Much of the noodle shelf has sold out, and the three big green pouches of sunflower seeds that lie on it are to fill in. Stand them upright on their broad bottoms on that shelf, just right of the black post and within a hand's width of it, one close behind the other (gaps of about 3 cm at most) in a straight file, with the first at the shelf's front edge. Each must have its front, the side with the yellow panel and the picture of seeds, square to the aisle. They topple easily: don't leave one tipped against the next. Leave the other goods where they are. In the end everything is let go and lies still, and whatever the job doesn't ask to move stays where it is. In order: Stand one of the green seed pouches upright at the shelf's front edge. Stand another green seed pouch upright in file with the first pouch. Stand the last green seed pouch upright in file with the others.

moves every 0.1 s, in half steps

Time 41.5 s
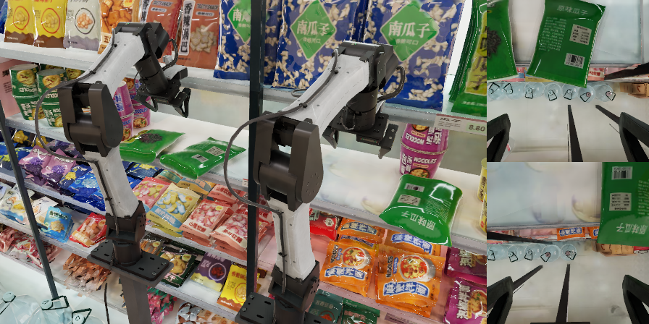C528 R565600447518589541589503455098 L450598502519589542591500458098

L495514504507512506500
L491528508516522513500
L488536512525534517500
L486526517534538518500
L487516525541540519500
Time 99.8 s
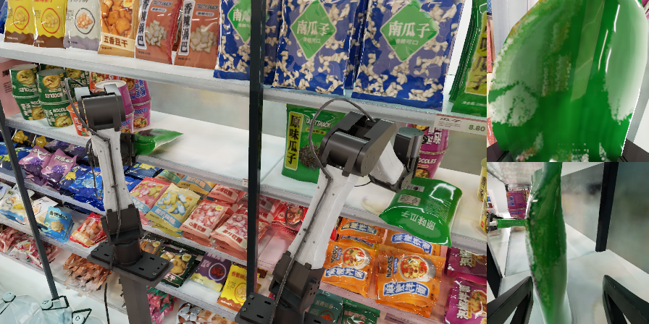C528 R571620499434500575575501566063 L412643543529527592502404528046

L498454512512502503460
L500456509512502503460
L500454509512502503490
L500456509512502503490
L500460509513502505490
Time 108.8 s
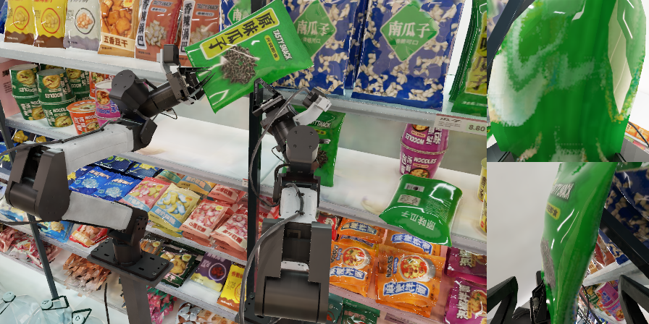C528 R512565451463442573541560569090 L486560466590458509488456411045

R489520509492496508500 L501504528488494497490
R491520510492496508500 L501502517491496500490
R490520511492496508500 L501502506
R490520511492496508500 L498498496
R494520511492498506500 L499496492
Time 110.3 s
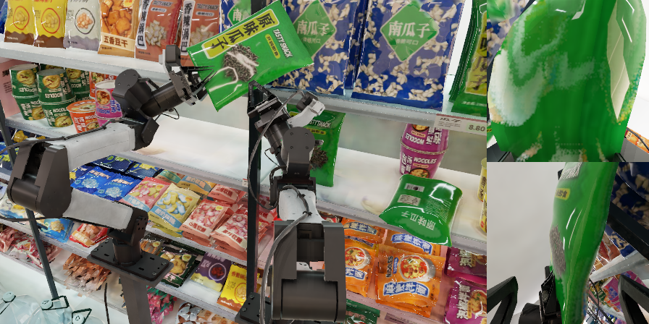C528 R509567452463442573535564568090 L487560470590458513489451414045

hold
L502502504
L502504504
L502502504
L502504504
R500480526496496502500 L502502504
R502462549491494504500 L502502504
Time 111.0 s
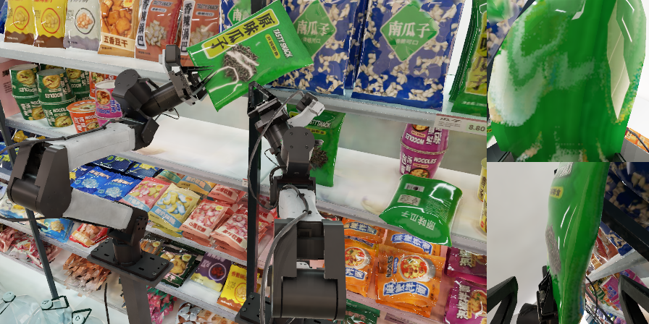C528 R509568453463443574535565568090 L487560469590458512489451413045

R501446563489492505500 L502502504
R500436555492490506500
R497444538495492504500
R496448530495492504500
R496462515499494503500
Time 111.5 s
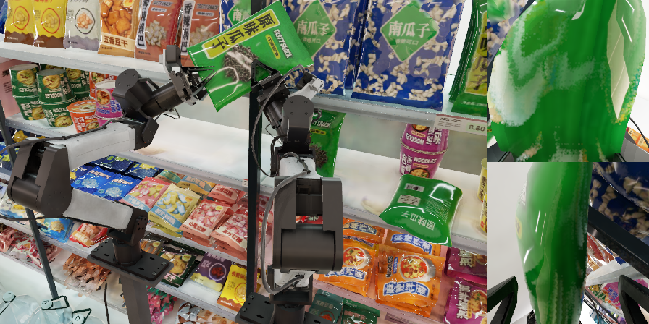C528 R510561467463450578530573561090 L487561470590458512489451413045

R496472506501494502500
R496482495
R495480493504496498500
R494480492506496498500
R494478492506496498500
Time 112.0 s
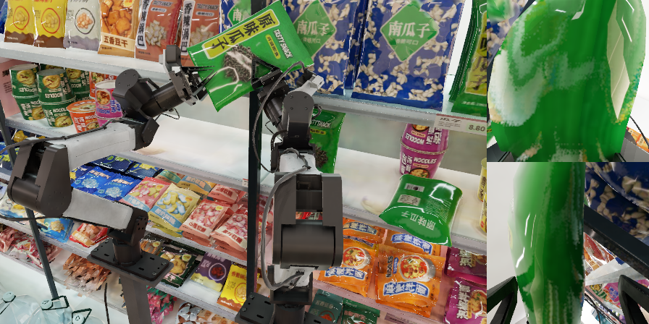C528 R510561468463451579529575560090 L487561470590458512489451413045

R496480491506496498500
R498484494
R498492496
hold
hold
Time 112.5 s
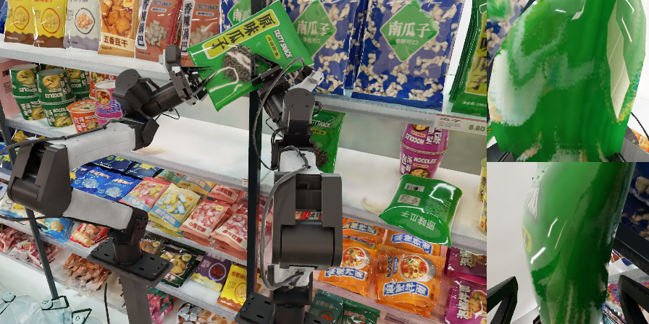C528 R510558467461449577528573562090 L487561470590458513489451414045

hold
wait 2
R502500499500500500460
R502500499500502500460
R502500499500502500460
R500500500500500500460
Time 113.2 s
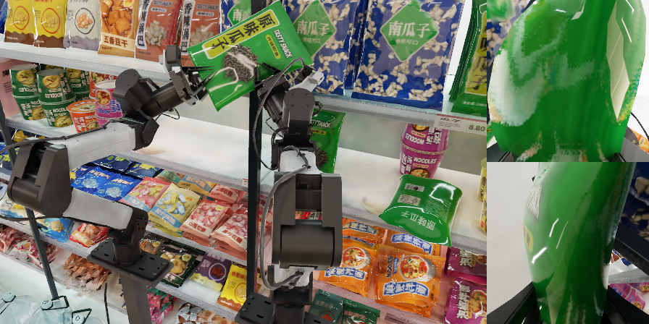C528 R510558468461450577528573562042 L487561470590458513489451414045

R499500498502500499460
R499498498502500499463
R499498498502500499464
R500500500502500499464
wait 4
L499500498500500500540
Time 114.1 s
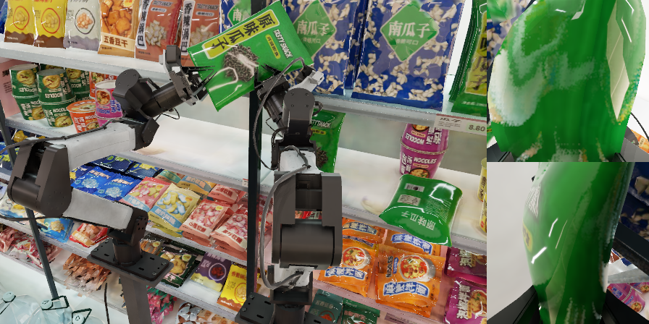C528 R509558468461450577528573562038 L487561470590458513490451414047

L499500498500500500540
L500502500500500500540
R503488492505502502490 L508522503494504507516
R505484487508504503490 L511532506491506508512
R505482487508504503490 L511532506489506509505
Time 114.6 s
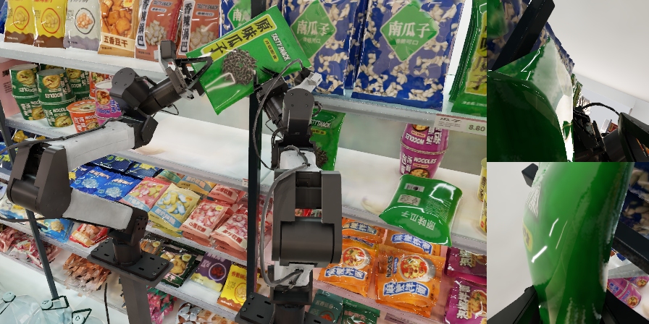C528 R509561469459453578528575560038 L485556469587453513490455411097

R505482487508504503490 L511530506491506508500
R505480487508504503490 L511528506491504508500
R505480487508502503490 L509524505492504508500
R531492480507502501490 L489532500498500510500
R555504472 L473542499503498512500
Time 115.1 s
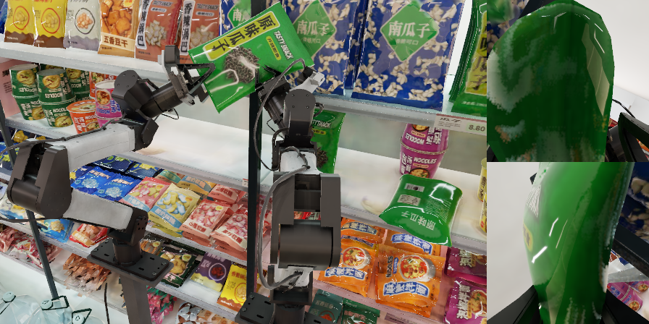C528 R512559467462450578530573562038 L485562470590459514491451413097

R574516465 L458550494507496512500
R543516473500492500490 L468528486509500507500
R517526464496486491490 L487526480517502510500
R506540454494486481490 L500526480524500516500
R516552447491490475490 L504538489526496519500
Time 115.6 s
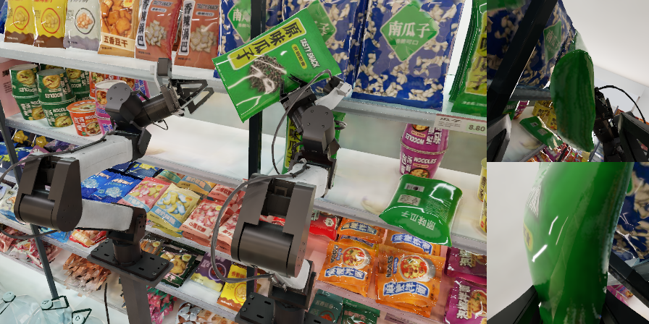C528 R525563460465449579537570561038 L481570469593465513496456410097

R512572467485492471490 L506550498530490524500
R497590488479490468490 L507562506532488528500
R489590505476488471490 L506558508528490525500
R491598515474490470490 L506560513526490526500
R498604520476494469490 L504562514529490527500
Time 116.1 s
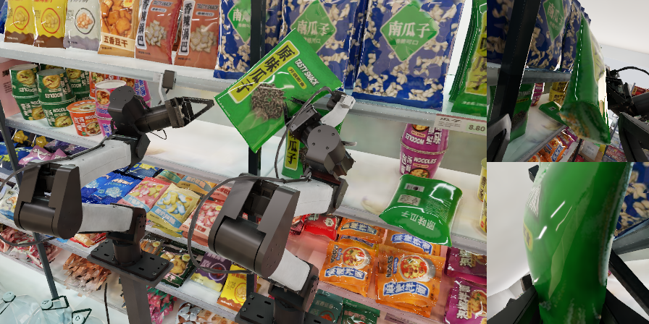C528 R525575455454462580551563559038 L482580469597478513506471405097

R506608524475496472490 L503558512528490525500
R511616526475496474490 L501560513528490525500
R515616524475496474490 L499564513528490525500
R514618522477496473490 L497566514530490524500
R516618517479494472490 L497566514530492524500
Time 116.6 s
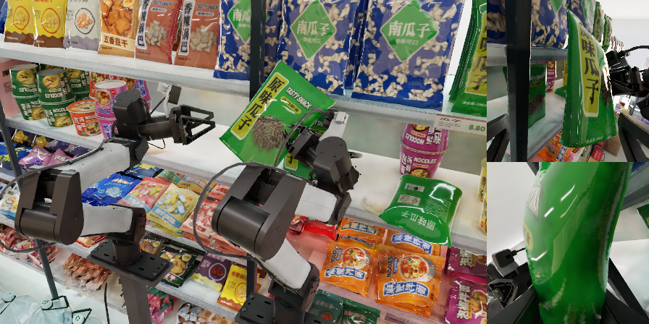C528 R526592457447479582563554555038 L483591470598490515514488402097

R520620515480494474490 L496564515531492526500
R525626513479492476490 L495562513531492526500
R517598510481492486490 L496546511524494520500
R523592514482492488490 L492546508526496519500
R531590517484492487490 L491550510527494521500
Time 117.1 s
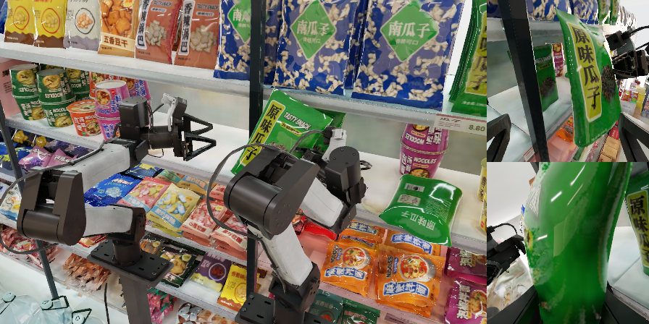C528 R531607459443492582572544554038 L482602472598501518518504402097

R543598523484492487490 L490556511529494522500
R554570540487492490490 L489562509530494524500
R557536551495488489490 L486566513531494526500
R557514556499488487490 L484564513529494527500
R548500560506484484490 L480572513533494531500
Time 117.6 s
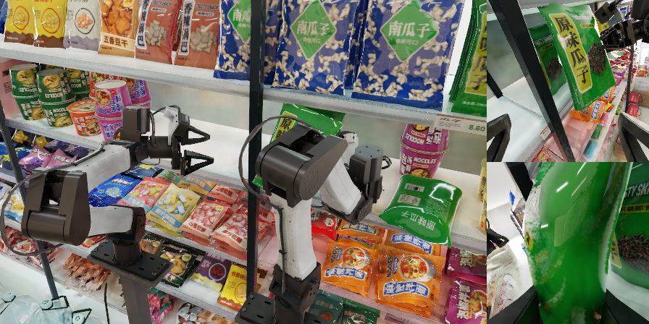C528 R543614469443498582577534554037 L480612474597512521518523404097

R536494563509480481490 L476582515535494535500
R525498572514476477490 L481564512527494527500
R516504576519474472490 L488544507517496519500
R502516549508476483490 L495520504511498510500
R499522544507478486490 L495508504507498506500
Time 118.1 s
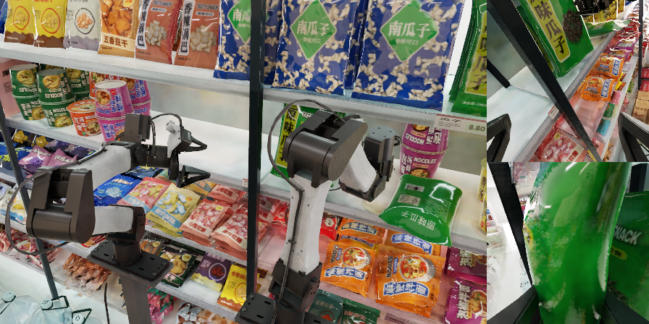C528 R550611483437498578577510563037 L477621475595521525516537408097

R500524539506480489490 L498504505
R500522546506480489490 L498502505
R497520534501482493490 L498502505
R495528519498486496490
R494540511493486503490
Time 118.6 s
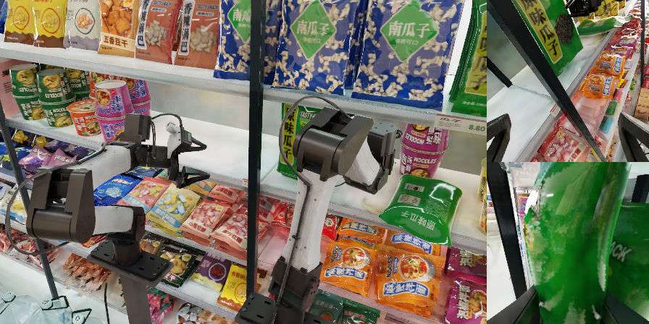C528 R552612489434498575575496566037 L477622475594522526516538409097

R493546509490486507490
R492546508488486507490
R492538506490488507490
R488534503492488506490
R488536503490488507490
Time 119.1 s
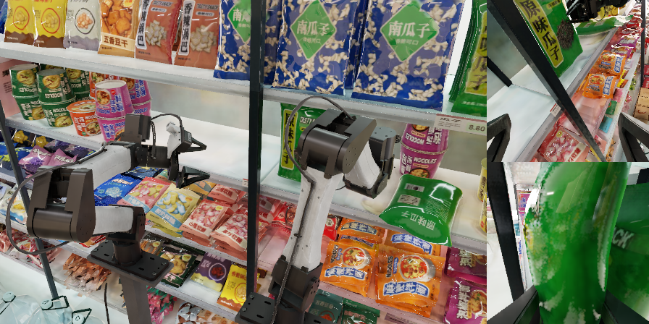C528 R552616491433499574574494567037 L477622475594522526516538409097

R489540500488488507490
R491536500487490510490
R491534500487490510490
R494532501485490511490
R494532501485492511490
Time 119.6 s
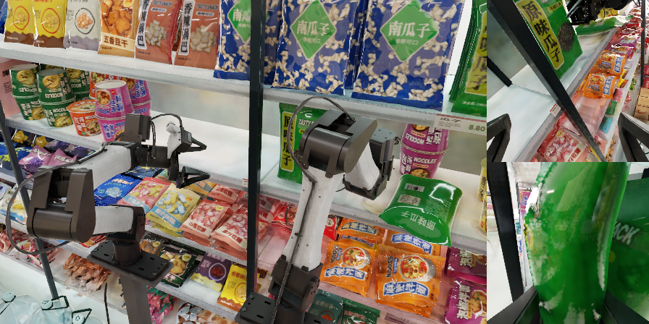C528 R552617491432499573573492568037 L477622475594522526516538409097

R493530499485492511490
R493530499483492512490
R493526499485492511490
R493520499487492510490
R494510501492494508490
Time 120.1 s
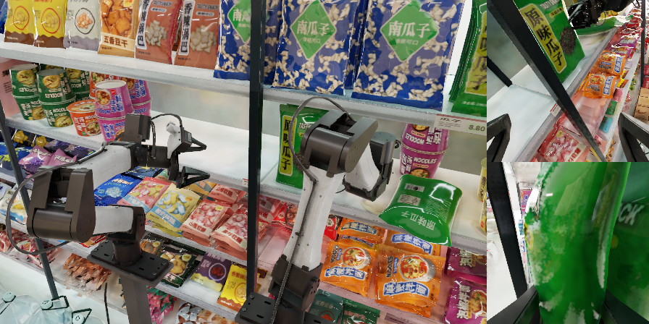C528 R552620491431500573573498569037 L477622475594522526516538409097

R496502500495496504490
R497498499
R499494498
R499494498
R499494498
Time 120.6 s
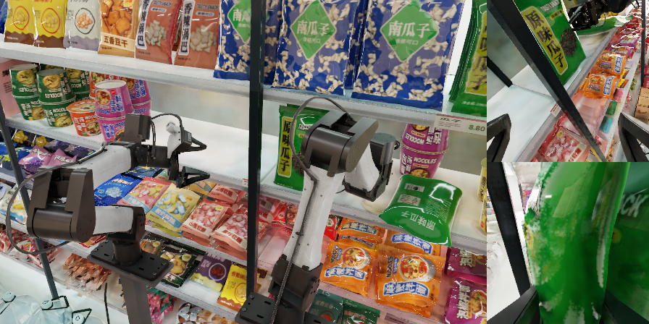C528 R551622491430500571571501570037 L477622475594522526516538409097

R499494498
R499494498
R499494498
R499494498
R499494498
R499494498502500499526
R499494498502500499526
R499496498502500499523
R499506498
R500516500493500505500
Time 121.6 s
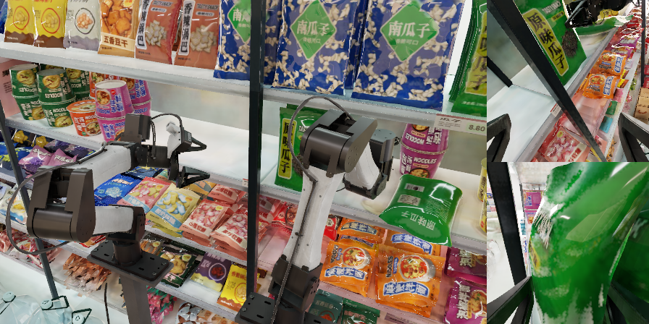C528 R551618491430499571571496570062 L477622475594522526516538409097

R500518500493500505500
R500518500493500505500
R524516490493506505500
R542514482495510504500
R551512476495512504500
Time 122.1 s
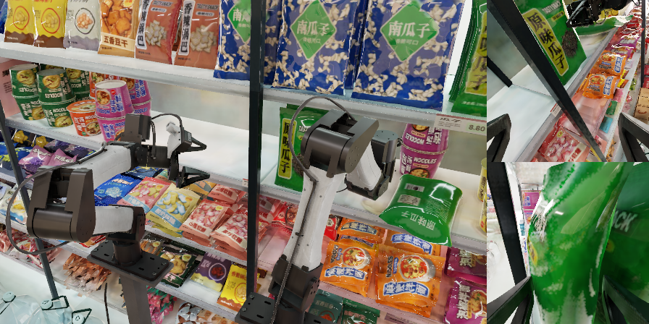C528 R554619490431499573573498569062 L477622475594522526516538409097

R540512481497510503500
R530512483497508503500
R524512485496506502500
R526512484497506503500
R526510484497506503500
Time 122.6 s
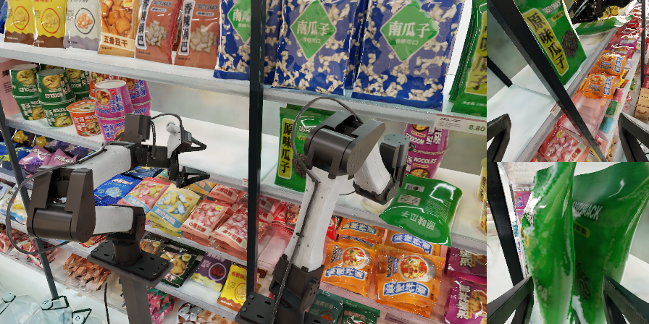C528 R560619487435500576576499565062 L477622475594522526516538409097

R522508486
R519510488498504501500
R519512489498506501500
R521512489497506503500
R518510490497506503500
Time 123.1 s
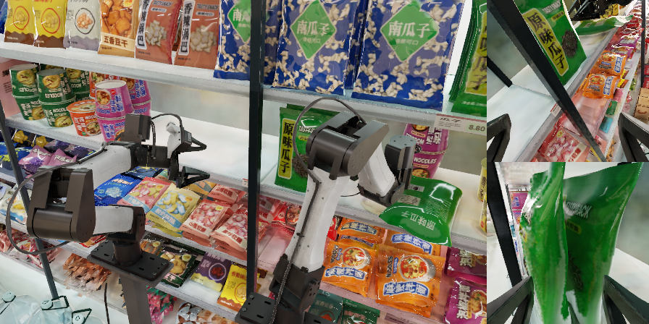C528 R564619485437500578578499563062 L477622475594522526516538409097

R512510493
R507510495
R503510497
R503510497
R503510497
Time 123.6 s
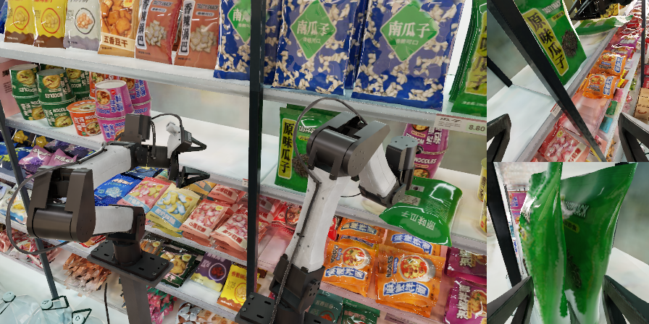C528 R564619485438500578578500562062 L477622475594522526516538409097

R504510498
R504506498
R504506500
R503504501
R503504501
R501504502
R500504500
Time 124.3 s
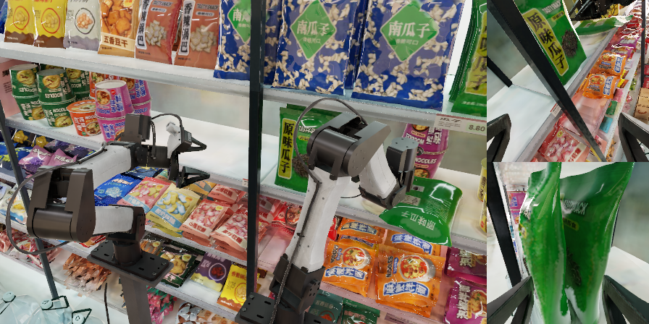C528 R565619484438500579579500562062 L477622475594522526516538409097

hold
hold
hold
R503502481492510508537
R505502461486520517537
R511496445483528525520
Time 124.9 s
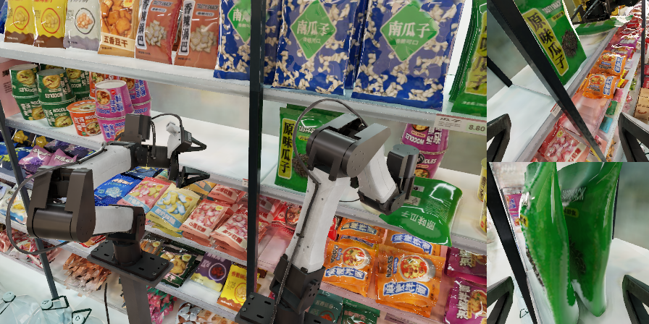C528 R565623480442500581581511558098 L477622475594522526516538409097

R519478444484534524500
R526474449484534524500
R527476451483534527500
R528482453483534531500
R527490451483534536500
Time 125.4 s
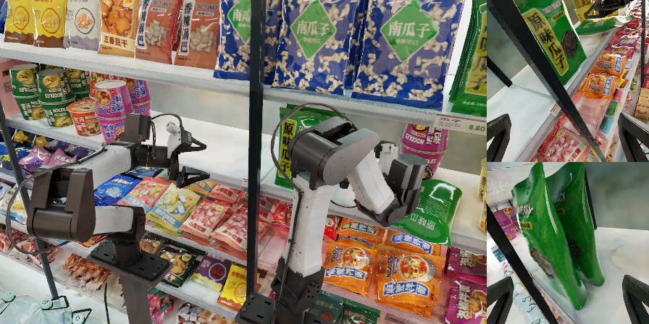C528 R569621469460501592588531537098 L477622475594522526516538409097

R528492453484534538500
R529492452485534537500
R528490453487534536500
R528492453487534536500
R526496454488532538500
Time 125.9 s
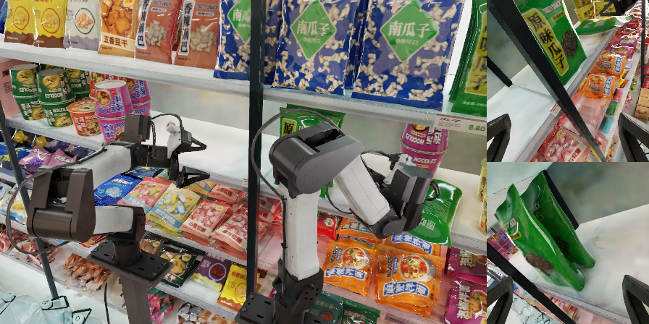C528 R575622459481504598583554514098 L477622475594522526516538409097

R526498454490532537500
R525502452491534539500
R523502453491534539500
R524502455493534538500
R523504457494534537500
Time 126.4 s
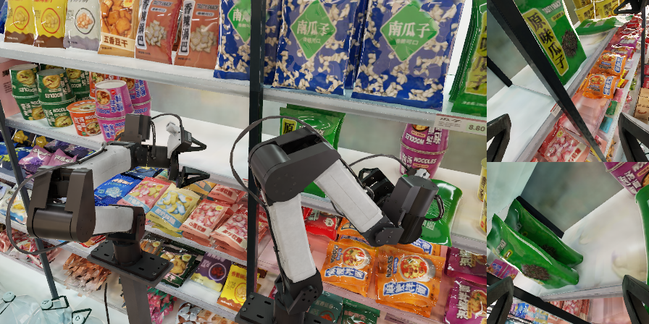C528 R580623449502507600567574494098 L477622475594522526516538409097

R524512459495534539500
R526516458495534539500
R530518463494534537500
R531522465494534537500
R531528471493534538500
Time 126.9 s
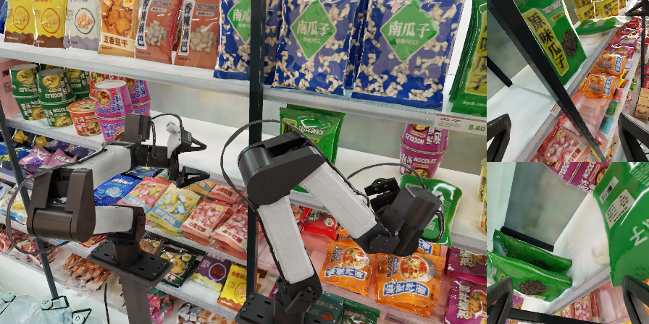C528 R585629442520514597543588479098 L477622475594522526516538409097

R535532474493534538500
R537536475492534536500
R540536476491534534500
R542542475490534537500
R542542475490534537500
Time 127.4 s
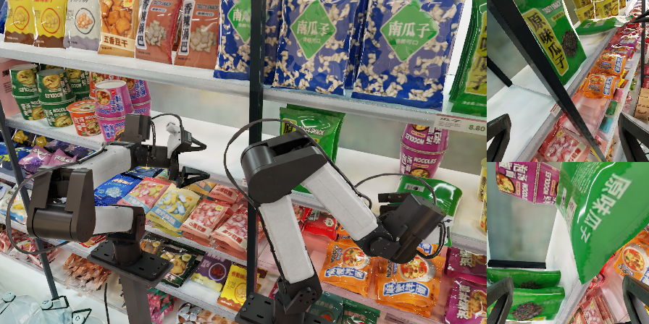C528 R591638437533526591513594468098 L477622475594522526516538409097

R533524481493526525500
R535514485494524520500
R536508487494522516500
R537508486494522516500
R530500489495516509500
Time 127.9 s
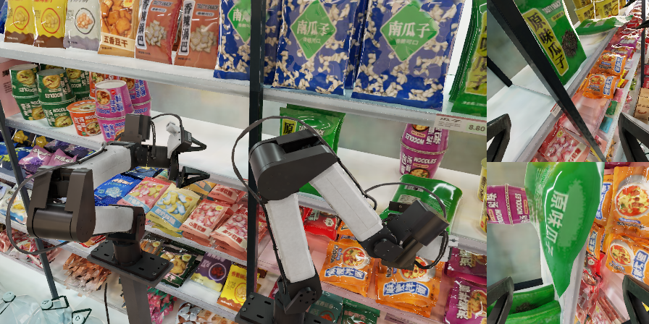C528 R595645434539537584490593464098 L477622475594522526516538409097

R526496491496514506500
R525494493497512503500
R527494493497512503500
R527494493495512504500
R527492493495512504500
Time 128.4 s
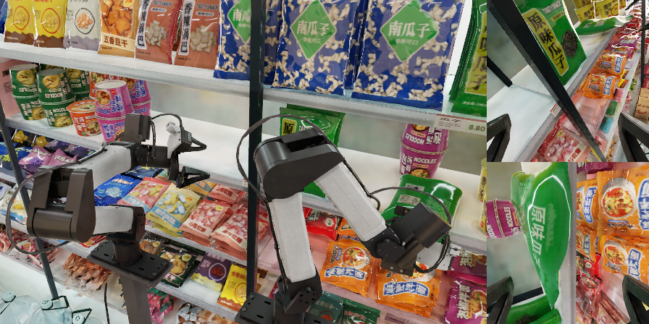C528 R597648433542542580480591463098 L477622475594522526516538409097

R527492493495512504500
R523490497497508499500
R519486498498506496500
R515482500499502494500
R516480502499502492500
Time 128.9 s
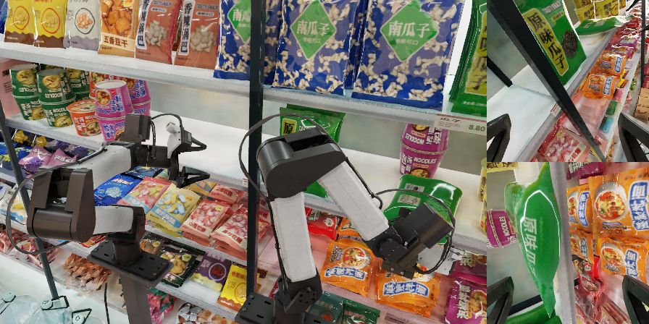C528 R598649432543545578474589463098 L477622475594522526516538409097

R514478503499500492500
R514478503499500492500
R513480501499500492500
R507486501499500494500
R503492501
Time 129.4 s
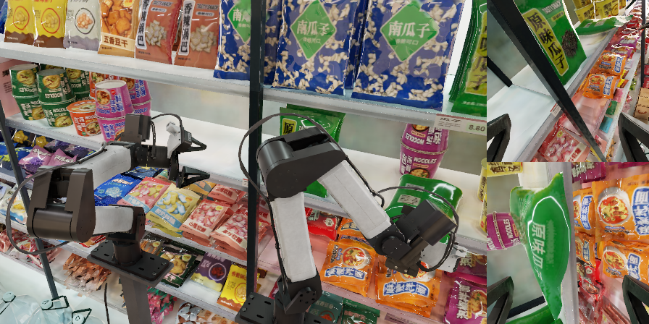C528 R600648432545545577475589463098 L477622475594522526516538409097

R500494500
R500494500
R500494500
R500494500
hold
hold
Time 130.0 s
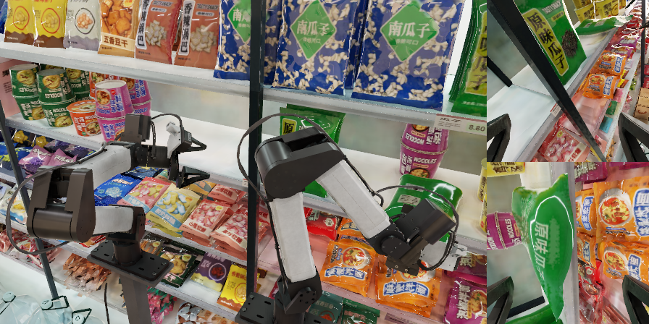C528 R600647432545544577476590462098 L477622475594522526516538409097

hold
hold
R506496515508504494500
R512490528516508491500
R517494539523510488500
R518508542526510489500
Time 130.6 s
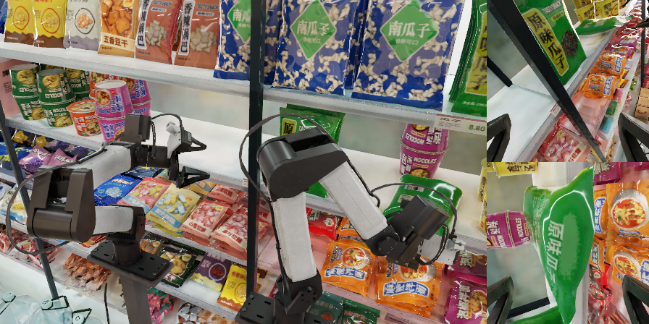C528 R602646436548537579481593468098 L477622475594522526516538409097

R526510541528510488500
R532500543530510485500
R526486530523510483500
R523482527523508483500
R518482522521506484500
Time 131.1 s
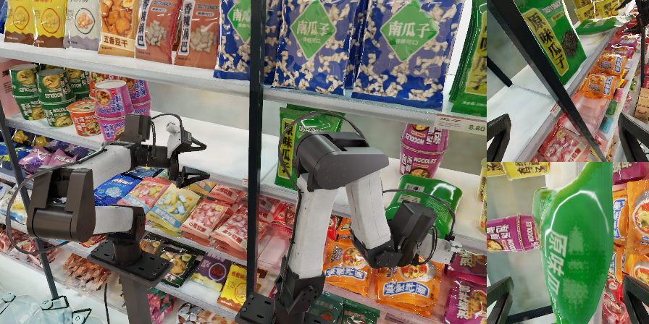C528 R606647443553524582486597480098 L477622475594522526516538409097

R517496523519504488500
R512500519516504491500
R512492517514504492500
R512490517513504490500
R512496517512502493500
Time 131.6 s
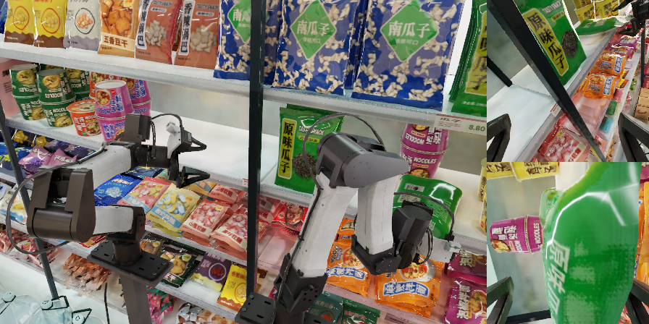C528 R608648447554516582490599487098 L477622475594522526516538409097

R511504515511502495500
R508506514511502495500
R505502511509502496500
R501500506507502497500
R501498502506502498500
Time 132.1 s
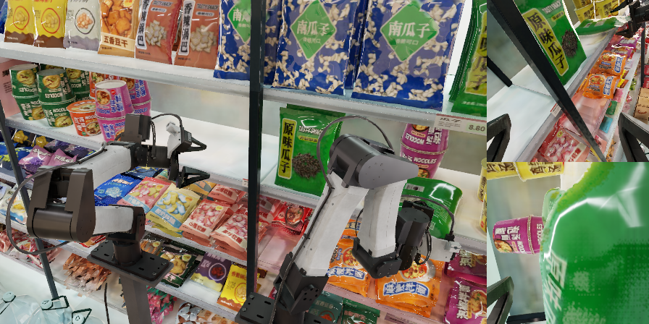C528 R610648449555511583494599491098 L477622475594522526516538409097

hold
R498508501
R498510501
R496510502
R496506500
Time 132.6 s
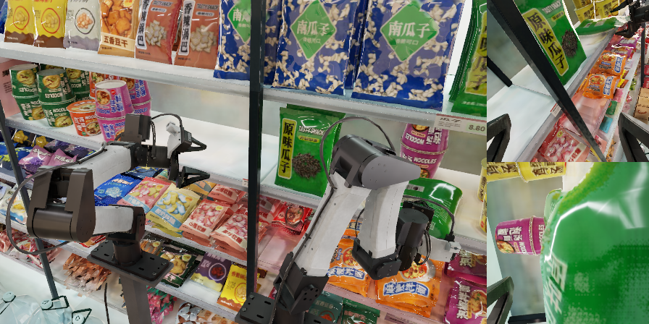C528 R610648449555510583494600492098 L477622475594522526516538409097

R497502499
R497506499
R497506497
R497506497
R497506499
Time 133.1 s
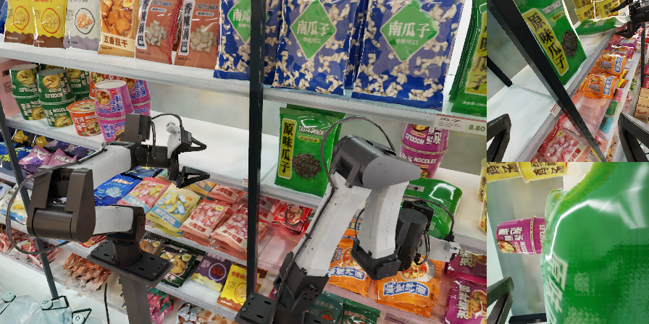C528 R610648449555509583494600493098 L477622475594522526516538409097

R497504499
hold
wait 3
R499502498500500500460
R498504496501500502460
R499502498500500500460
